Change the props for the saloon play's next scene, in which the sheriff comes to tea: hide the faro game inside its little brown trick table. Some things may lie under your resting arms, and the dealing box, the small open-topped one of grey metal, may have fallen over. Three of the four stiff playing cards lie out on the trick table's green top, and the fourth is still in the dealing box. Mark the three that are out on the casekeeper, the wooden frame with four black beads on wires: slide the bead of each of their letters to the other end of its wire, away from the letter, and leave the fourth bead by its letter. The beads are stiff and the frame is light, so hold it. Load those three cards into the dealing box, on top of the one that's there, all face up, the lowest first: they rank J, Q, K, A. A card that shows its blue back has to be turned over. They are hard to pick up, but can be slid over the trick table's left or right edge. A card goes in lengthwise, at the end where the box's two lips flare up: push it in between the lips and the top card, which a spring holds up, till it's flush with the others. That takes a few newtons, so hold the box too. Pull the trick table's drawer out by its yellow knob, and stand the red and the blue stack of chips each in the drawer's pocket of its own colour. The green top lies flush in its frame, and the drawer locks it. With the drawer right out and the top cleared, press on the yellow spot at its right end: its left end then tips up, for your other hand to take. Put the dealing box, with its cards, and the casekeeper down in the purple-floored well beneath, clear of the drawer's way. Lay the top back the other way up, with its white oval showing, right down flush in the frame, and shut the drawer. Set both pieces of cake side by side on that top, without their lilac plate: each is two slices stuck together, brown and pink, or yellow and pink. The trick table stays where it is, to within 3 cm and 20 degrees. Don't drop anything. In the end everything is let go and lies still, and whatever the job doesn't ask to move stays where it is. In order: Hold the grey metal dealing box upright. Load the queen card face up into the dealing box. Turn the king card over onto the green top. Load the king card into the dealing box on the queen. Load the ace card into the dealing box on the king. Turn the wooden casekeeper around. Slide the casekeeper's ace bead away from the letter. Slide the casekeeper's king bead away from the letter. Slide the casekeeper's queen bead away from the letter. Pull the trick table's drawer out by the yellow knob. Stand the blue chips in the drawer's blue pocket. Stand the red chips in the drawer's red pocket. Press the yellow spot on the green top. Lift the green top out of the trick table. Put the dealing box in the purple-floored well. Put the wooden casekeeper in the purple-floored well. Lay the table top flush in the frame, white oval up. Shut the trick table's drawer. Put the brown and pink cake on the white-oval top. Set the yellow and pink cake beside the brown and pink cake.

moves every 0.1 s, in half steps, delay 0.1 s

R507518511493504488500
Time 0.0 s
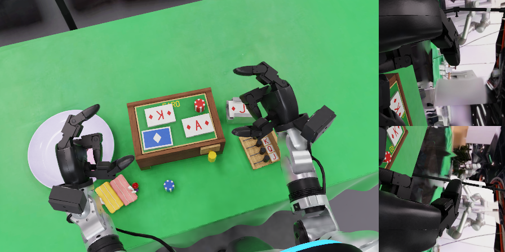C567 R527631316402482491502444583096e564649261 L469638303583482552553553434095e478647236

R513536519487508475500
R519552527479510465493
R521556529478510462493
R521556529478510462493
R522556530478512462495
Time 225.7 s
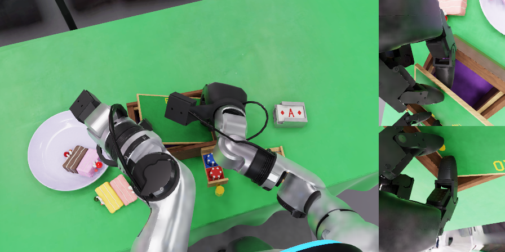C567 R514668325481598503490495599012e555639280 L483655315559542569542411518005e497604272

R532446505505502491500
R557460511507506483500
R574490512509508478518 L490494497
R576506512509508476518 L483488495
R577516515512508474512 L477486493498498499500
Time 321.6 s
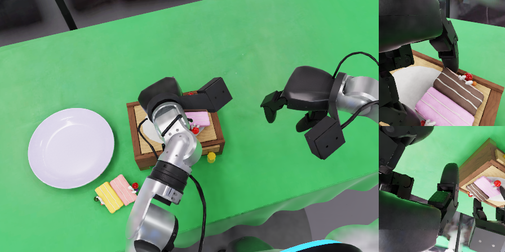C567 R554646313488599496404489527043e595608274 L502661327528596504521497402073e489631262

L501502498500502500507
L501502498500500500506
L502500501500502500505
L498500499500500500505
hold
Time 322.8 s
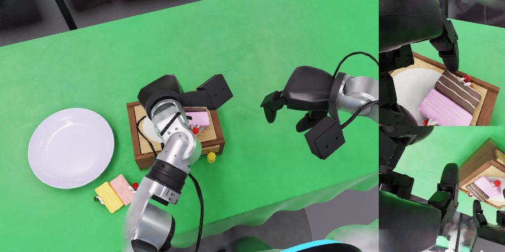C567 R554646313488599496404489527043e595608274 L502656326530595502520496402077e487631262

L477456485503504505505
L461478471505508506505
L450498458507516506506
L449504453507520506506
L448506451507522506505
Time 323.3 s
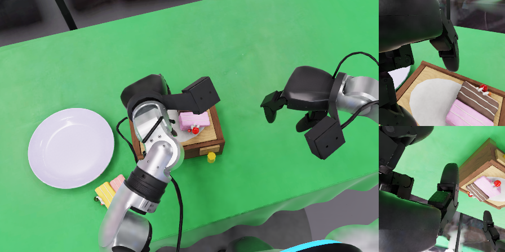C567 R554646313488599496404489527043e595608274 L494651320527596501515497401079e478632259

L469498470506516502505
L469500470506514500506
L454504465506514500506
L441510453508518502506
L461500471508514500505
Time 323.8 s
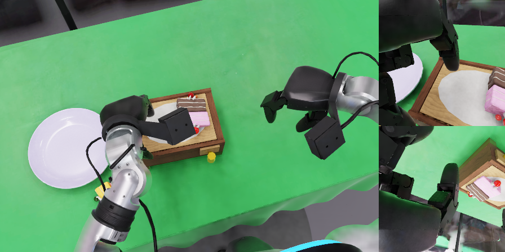C567 R554646313488599496404489527044e595608274 L484655310523597499502499400081e468635247

L462498472508514500506
L452502467508514500506
L437510454508516502506
L459500471508512500505
L461500471510514501507
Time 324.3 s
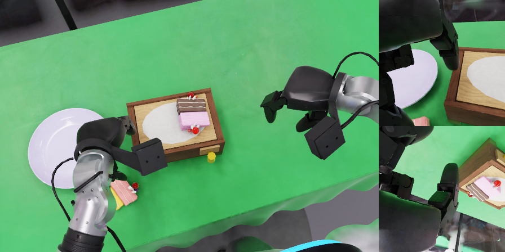C567 R554646313488599496404489527044e595608274 L473659301520598498490500400083e460635235

L450506464510518501506
L442514458508520502506
L458520465510526503507
L472526469511532505506
L481518480510522503505
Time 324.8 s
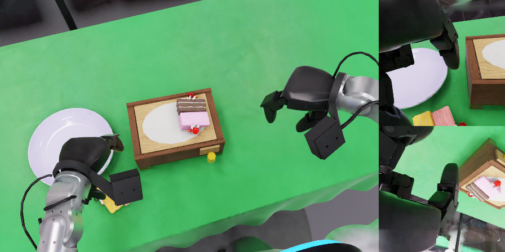C567 R554646313488599496404489527044e595608274 L465663293516599499472504404086e456632226

L488520484507522504506
L492522485507522504506
L488526484507522506505
L488514490507512504505
L487510494505510504506
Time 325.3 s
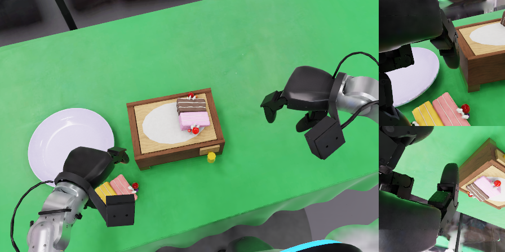C567 R554646313488599496404489527044e595608274 L465669289514599501454507412087e455631225

L489508497505510504506
L487512494503510505505
L490510493505508504505
L490510493505508504505
L489510495505508504500
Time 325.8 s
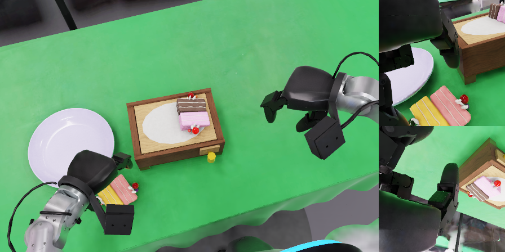C567 R554646313488599496404489527044e595608274 L466672287511599502444508417089e455630227

L489506497
L490500499
L489496501
L489494503
L489494503
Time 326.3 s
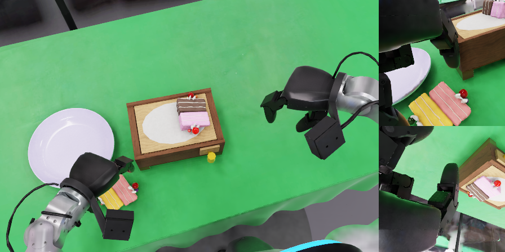C567 R554646313488599496404489527044e595608274 L466673286509600502440507420089e455630227

L489496503
L491494503
L493496502
L496498501
hold
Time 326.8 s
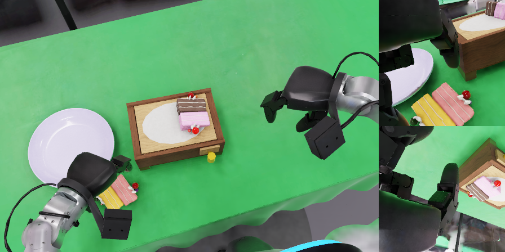C567 R554646313488599496404489527044e595608274 L465673287509600503441508419089e455630227

hold
hold
hold
L500516500500498500500
L501530498500494500500
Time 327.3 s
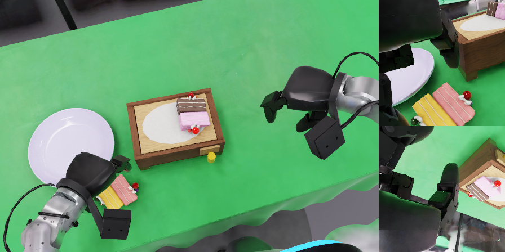C567 R554646313488599496404489527044e595608274 L464673287510599504442509419089e455630227

L501536498499494502500
L501536496
L499532498497498503500
L499528498
L500522500499498502500
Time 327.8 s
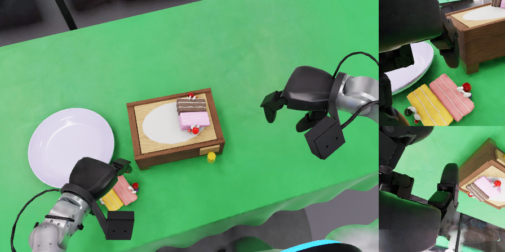C567 R554646313488599496404489527044e595608274 L464679287510599504446509417089e456633228

L502520499
L504520499
L502524499
L502518499
L502512499
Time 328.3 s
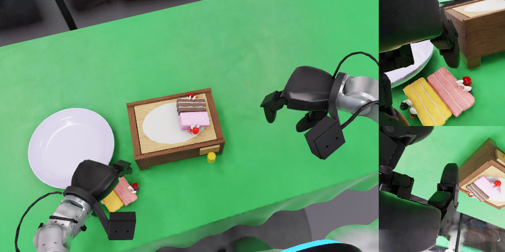C567 R554646313488599496404489527044e595608274 L464683287511599505447510416089e457634229

L502506499
L504506499
L504504499
L504504499
L504504499
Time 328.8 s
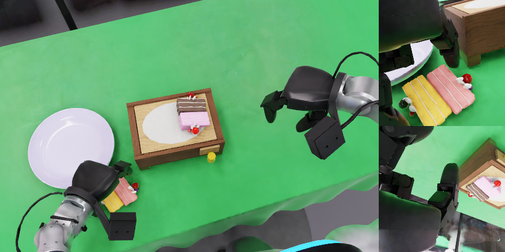C567 R554646313488599496404489527044e595608274 L464683287510599505447509416089e458634229

hold
hold
hold
hold
L500500500500500500460
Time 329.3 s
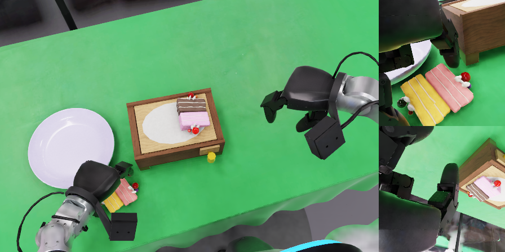C567 R554646313488599496404489527044e595608274 L465684286510599504446509416089e458634229

L500500500500500500460
L500498500500500500462
L500500500500500500476
L500500500500500500479
L498500499500500500480
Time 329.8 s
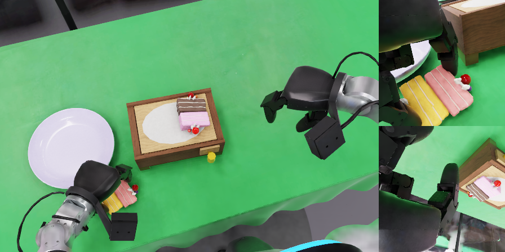C567 R554646313488599496404489527044e595608274 L465684286510599504446509416067e458634229

L498500499500500500480
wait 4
L499486498
L499474498
L501462496
L502458501
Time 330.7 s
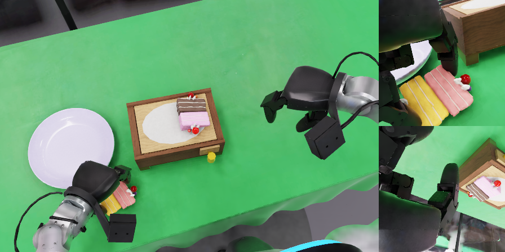C567 R554646313488599496404489527044e595608274 L464682286508600503445507417067e457633228

L502470501
L503484503
L501494502
hold
hold
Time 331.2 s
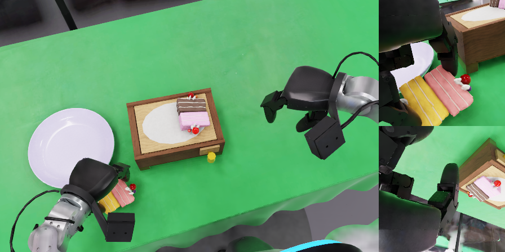C567 R554646313488599496404489527044e595608274 L465678286509600504445508417066e456632226

L499468498
L499440496
L508412507501492498490
L519398520502482499490
L528410538502470499490
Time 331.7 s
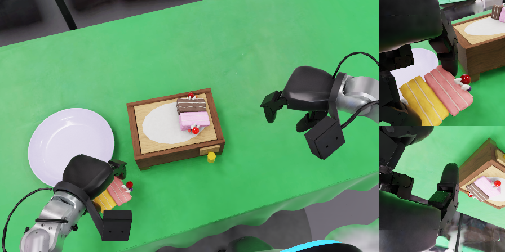C567 R554646313488599496404489527044e595608274 L465668285508600503447507415066e454630223

L531428549501460498490
L531444557501454498490
L529450557501452502490
L525462556500452506490
L526470554498452506490
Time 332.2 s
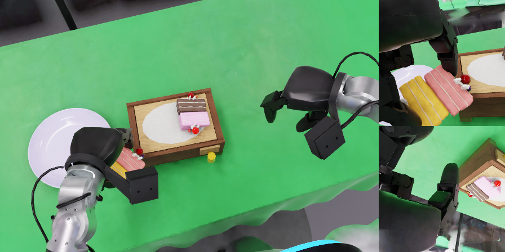C567 R554646313488599496404489527044e595608274 L473653297509599506473508404066e457632230

L524480553498450506490
L522486552500450506490
L521496554500450506490
L519504556500450506490
L521510556500450508490
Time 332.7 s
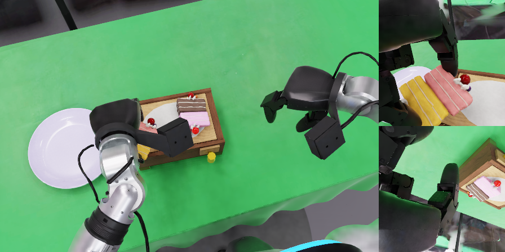C567 R554646313488599496404489527044e595608274 L481649309508599507507507400066e466635246

L519514556500450508490
L508508536502466509490
L505510531501470511490
L509506534503472511490
L514504538503472509490
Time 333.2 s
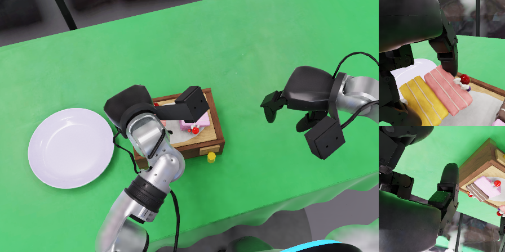C567 R554646313488599496404489527044e595608274 L485653318505600506535504407066e479633258

L505502525503480509490
L496506513504488507490
L500508508504496507490
L503508509505500506490
L508510509504502507490
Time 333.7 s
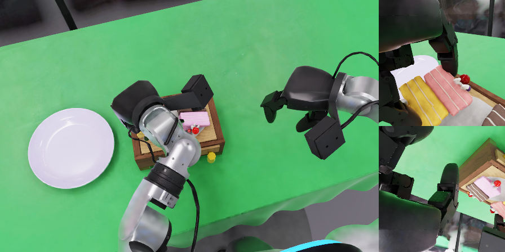C567 R554646313488599496404489527044e595608274 L486655322503600506547504412066e487632262

L508508509504502507490
L508508509504502507490
L508506509503504505490
L507502506503504505490
L509496505504504507490
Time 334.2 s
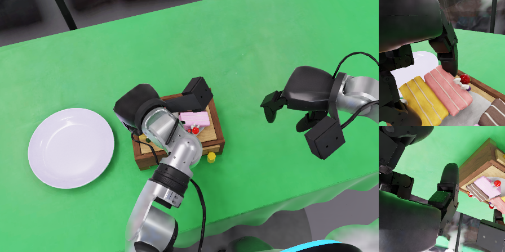C567 R554646313488599496404489527044e595608274 L486659322503600506549504413066e489632261

L507492504504504507490
L507490506504504507490
L508490507504506507490
L508490507504506507490
L507488506504504507490
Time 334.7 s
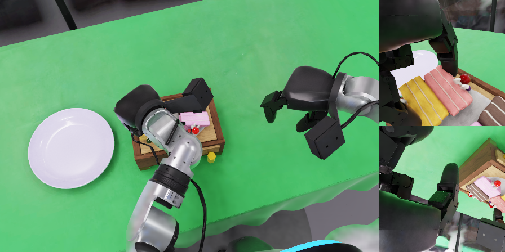C567 R554646313488599496404489527044e595608274 L486660322503600506549504413066e490632261

L503490505505502506490
L501492504
L501496502
hold
hold
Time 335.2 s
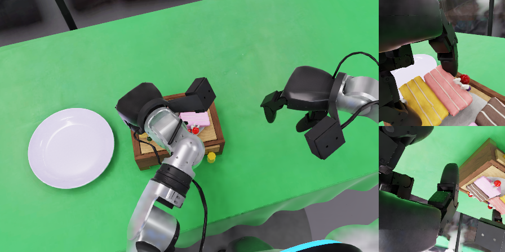C567 R554646313488599496404489527044e595608274 L487659323500600508547507412066e490632262

hold
L502506501499500502490
L502512501
L500518500499500504490
L498516499
L499520498
L501524496
